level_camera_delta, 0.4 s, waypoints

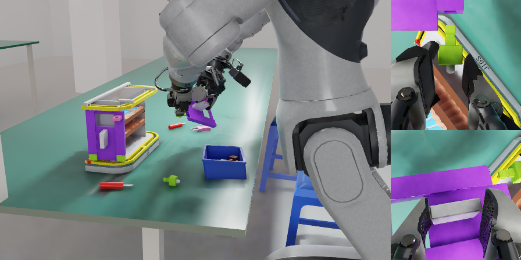R 24 308 1303, -28 79 -54, -62 -58 -52, 45. L -46 304 1218, -11 73 67, 26 67 -69, 20. Camera 452, 0 29 96, 100 0 0

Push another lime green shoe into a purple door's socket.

R500500500500500500455 L508504507499499501480
